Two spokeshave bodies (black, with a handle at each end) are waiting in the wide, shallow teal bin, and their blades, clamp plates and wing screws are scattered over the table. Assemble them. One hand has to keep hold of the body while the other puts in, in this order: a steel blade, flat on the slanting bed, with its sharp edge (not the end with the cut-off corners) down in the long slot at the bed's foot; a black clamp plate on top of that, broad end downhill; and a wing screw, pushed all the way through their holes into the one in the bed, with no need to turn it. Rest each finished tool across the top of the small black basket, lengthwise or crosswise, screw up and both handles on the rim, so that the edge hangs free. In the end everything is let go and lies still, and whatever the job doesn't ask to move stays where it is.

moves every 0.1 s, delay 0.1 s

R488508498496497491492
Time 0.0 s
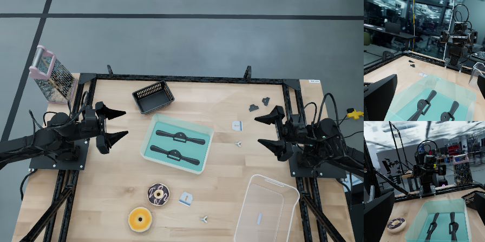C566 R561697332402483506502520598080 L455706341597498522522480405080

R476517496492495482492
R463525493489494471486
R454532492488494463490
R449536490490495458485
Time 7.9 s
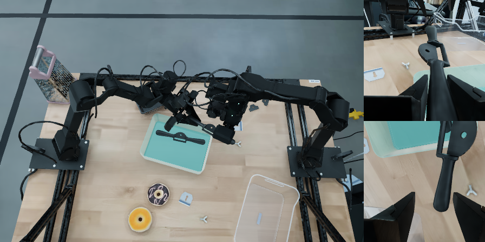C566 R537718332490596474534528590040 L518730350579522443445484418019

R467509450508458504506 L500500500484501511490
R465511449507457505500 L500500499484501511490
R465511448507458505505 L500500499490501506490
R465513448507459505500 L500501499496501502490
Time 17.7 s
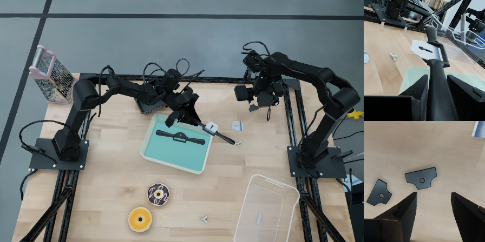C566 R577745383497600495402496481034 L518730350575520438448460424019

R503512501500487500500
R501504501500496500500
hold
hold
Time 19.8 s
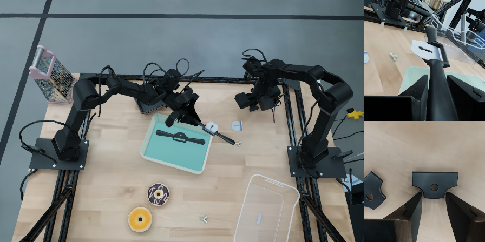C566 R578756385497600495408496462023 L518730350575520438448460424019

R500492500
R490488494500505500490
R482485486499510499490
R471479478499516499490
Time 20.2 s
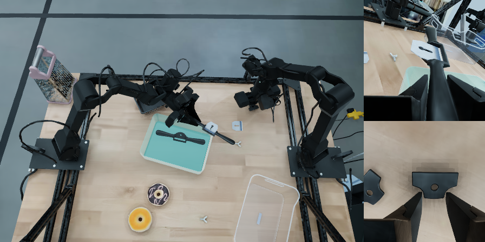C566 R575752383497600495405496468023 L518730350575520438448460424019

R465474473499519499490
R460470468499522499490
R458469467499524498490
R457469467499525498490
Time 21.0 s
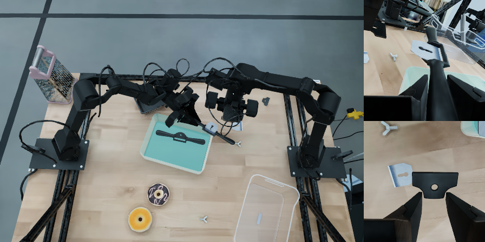C566 R544731360501600496404502526023 L518730350575520438448460424019

R470481476500519498490
R480493484500516499490
R488502491500514500490
R495505496500507500490
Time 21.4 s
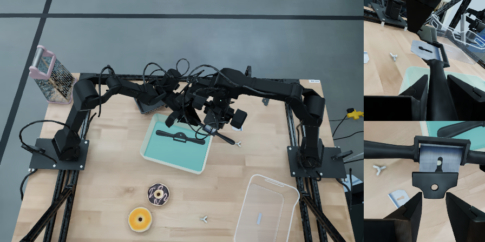C566 R533725352502600497414503550023 L518730350575520438448460424019

R498502499
hold
hold
hold
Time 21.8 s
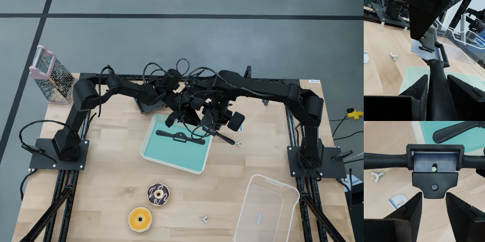C566 R532726351502600497416503554023 L518730350575520438448460424019

R498501497499500502490
R497502494498500504490
R497504493498500502490
R496504494
R497505496
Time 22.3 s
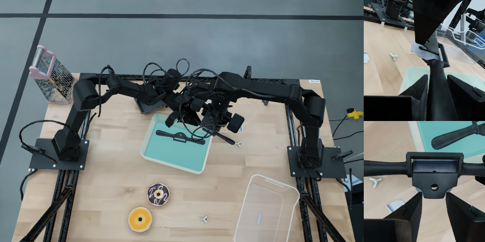C566 R531728349499600495415502553023 L518730350575520438448460424019

R498505497
R500504499
R500503499
hold
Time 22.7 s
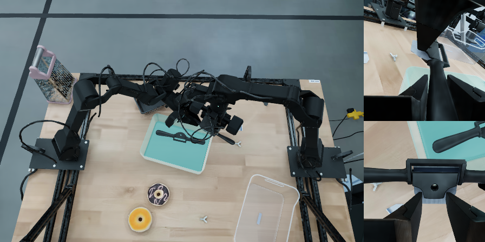C566 R531729348499600495415502553023 L518730350575520438448460424019

hold
hold
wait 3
R500501500500500500514
hold
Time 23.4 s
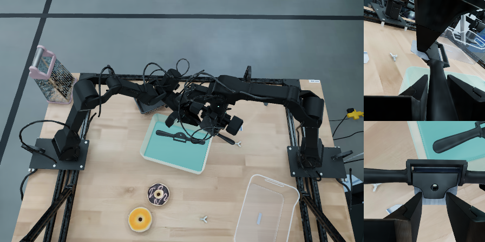C566 R531729348499600495415502553025 L518730350575520438448460424019

R500500500500500500505
hold
R500495500
R500490500
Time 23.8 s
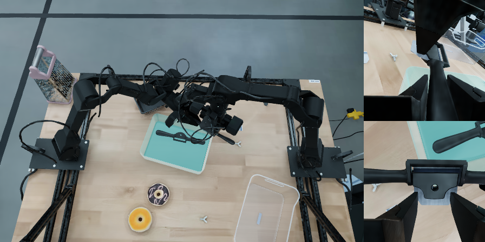C566 R531729348499600495415502553032 L518730350575520438448460424019

R500480498501494501500
R499472496502488501500
R497484474503474501500
R495499453503464501500
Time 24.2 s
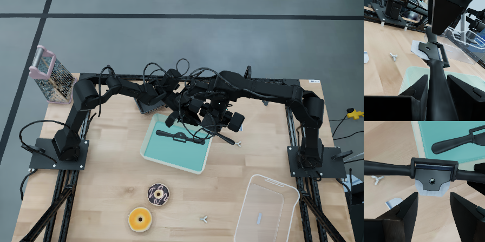C566 R530722346499600496410500543032 L518730350575520438448460424019

R493512440504458500500
R493515439504457501500
R494518439504457501500
R494518439504457501500
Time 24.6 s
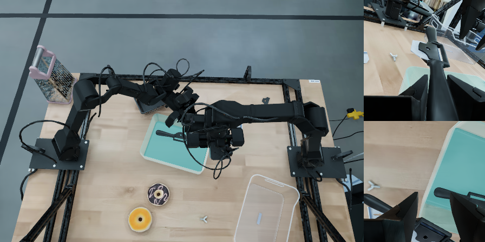C566 R528726324499600500401499487032 L518730350575520438448460424019

R494519439504457501500
R494520440504458501500
R493521440503459501500
R493521440504459501500
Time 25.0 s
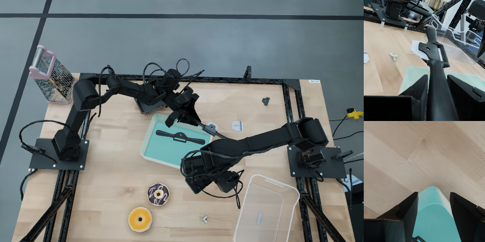C566 R526734300498600503425500434032 L518730350575520438448460424019

R493521442504461501500
R494521443504463501500
R494519452503469501500
R495518459503474501500
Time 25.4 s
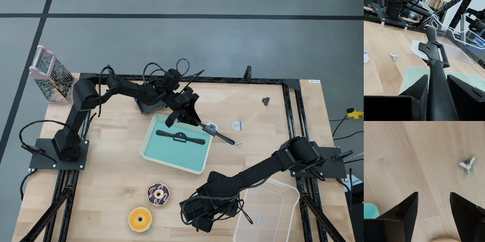C566 R523743277495600505469503405032 L518730350575520438448460424019

R496517474502481501500
R498519487502486501500
R500512495501493500500
R500504498
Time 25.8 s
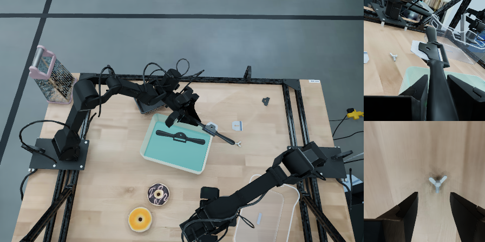C566 R522751268493600505494505400032 L518730350575520438448460424019

hold
hold
hold
hold
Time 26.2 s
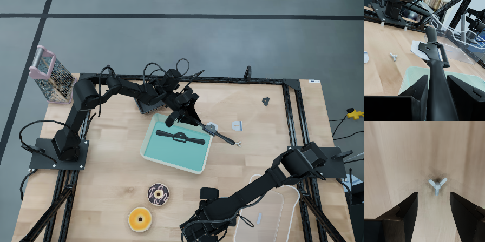C566 R522750268494600506494505400032 L518730350575520438448460424019

hold
R502504499
R503507498
R504509497501499500500
R504508497
R503509498
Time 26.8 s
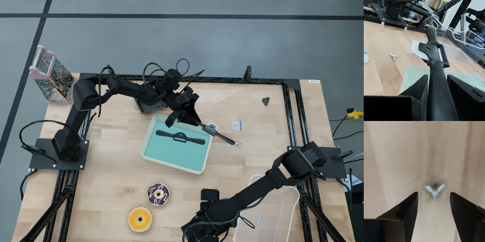C566 R524753267494600506495506400032 L518730350575520438448460424019

R501511500
R500509501
R500507500
R500504500501500500490
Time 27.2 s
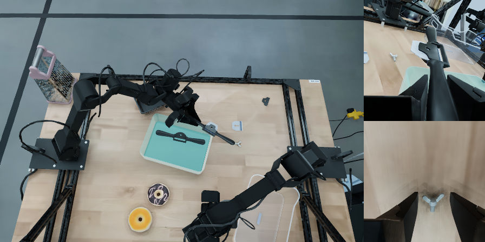C566 R524756267494600506495506400032 L518730350575520438448460424019

R500501500501500500490
R500501501500500500488
R500501500500501500493
R500501500500501500493
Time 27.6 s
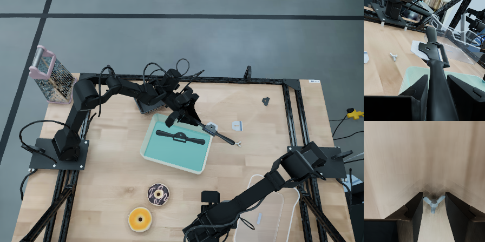C566 R524757267493600507495506400021 L518730350575520438448460424019

R500500500500500500493
R500496500500500500493
R500492500500500500504
R500480503492511501500
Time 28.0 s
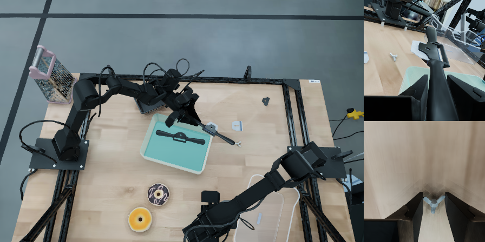C566 R524756267493600507494506400021 L518730350575520438448460424019

R500468505484523503500
R501465523475538503500
R503467539471546502500
R504472551467550501490
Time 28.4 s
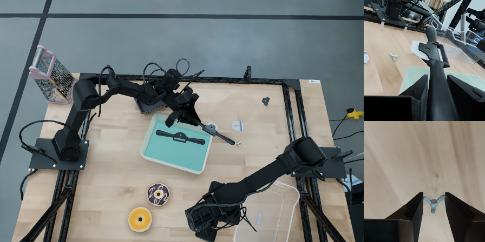C566 R525744273488598487458483411021 L518730350575520438448460424019

R504473553467550500504
R504474554465549500500
R503474557464548500500
R504475560462546501500
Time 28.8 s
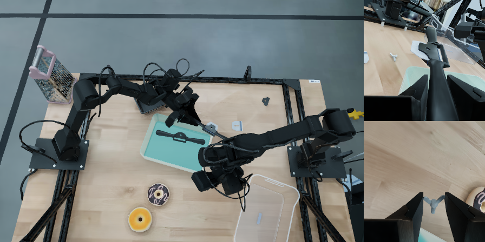C566 R526733294467585460415454474021 L518730350575520438448460424019

R503474561461545502500
R504474563460541503500
R505474565459538503500
R505476566461532504500
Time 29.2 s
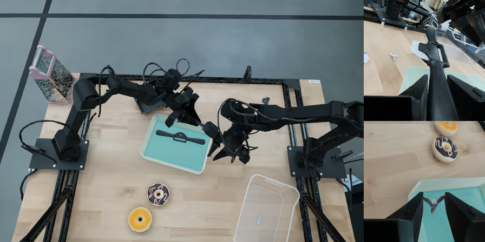C566 R527723318435558452425460553021 L518730350575520438448460424019

R505478565463527506500
R505489554469519506500
R504499545474513505500
R502513524481505503500
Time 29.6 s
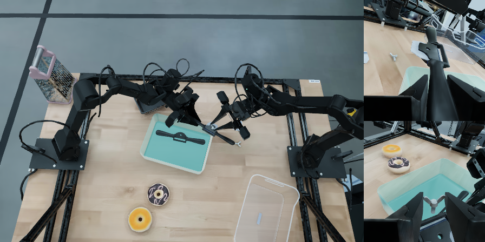C566 R528716344413528458455493589021 L518730350575520438448460424019

R501522508485499502500
R500516500492498501500
R500505500
hold
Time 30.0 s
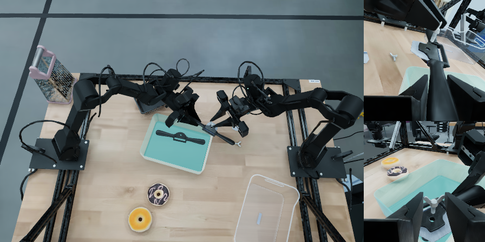C566 R528721346413520455455504589021 L518730350575520438448460424019

hold
hold
R500502499501500500500
R499504499503500500500
R499505499
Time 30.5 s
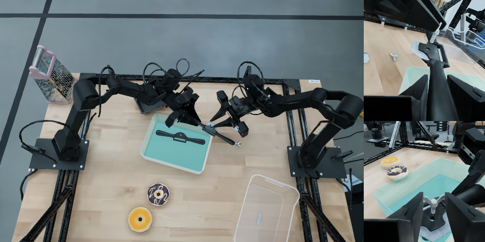C566 R528722346413520456455504589021 L518730350575520438448460424019

R500506500
R500504500
hold
hold
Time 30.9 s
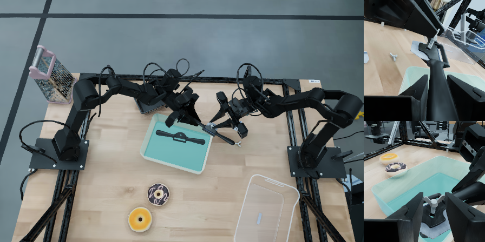C566 R528723346413521456455501589021 L518730350575520438448460424019

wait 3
R501501500
R501502500
R501503500
R500504500
R499504500
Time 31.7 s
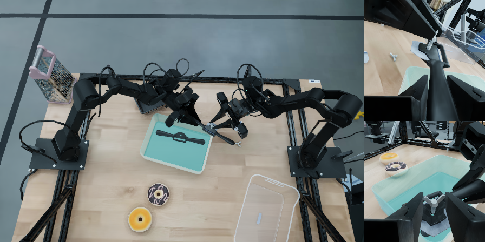C566 R528724346413521456455502589021 L518730350575520438448460424019

R500505500
R500505500
R500504500
hold
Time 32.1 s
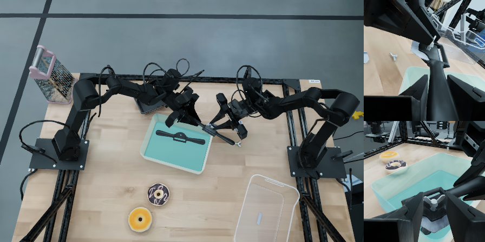C566 R528726346413521456455502589021 L518730350575520438448460424019

hold
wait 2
R500503500
R500504500
R501504500500500500514
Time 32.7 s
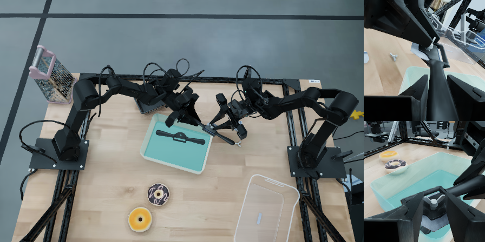C566 R528727346413521456455502589021 L518730350575520438448460424019

hold
R500500500500500500506
R500500500
R509492505
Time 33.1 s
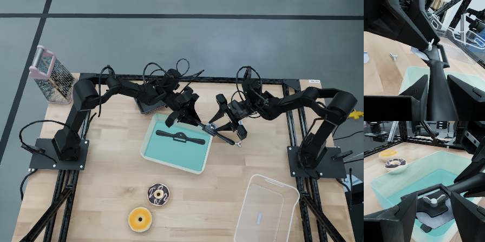C566 R528727346413521456455502589031 L518731350575520438448460424019

R517484510
R521472511 L489501508503491501490
R522464510 L479501515506482501490
R503484502494505485500 L467502523509472502490
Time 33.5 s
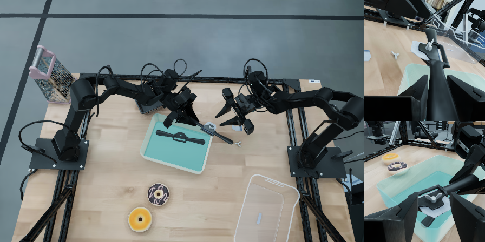C566 R535719349413521456455502589031 L516731351579522443453462420019

R483508494487510470500 L461503528510466503490
R470524489487515456500 L456503530511464503490
R468526489490516450500 L455503531511463503490
R468528487499516447500 L455501531512463502490
